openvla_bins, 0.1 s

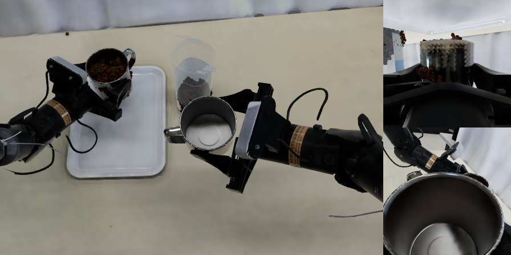R 25 1 692, -85 -17 50, 31 -92 23, 79. L -164 -103 904, 54 -57 62, -83 -50 27, 79. Camera 836, -1 -47 -88

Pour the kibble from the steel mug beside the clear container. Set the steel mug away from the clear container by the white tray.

130 130 128 119 128 132 96 128 128 130 127 127 127 99
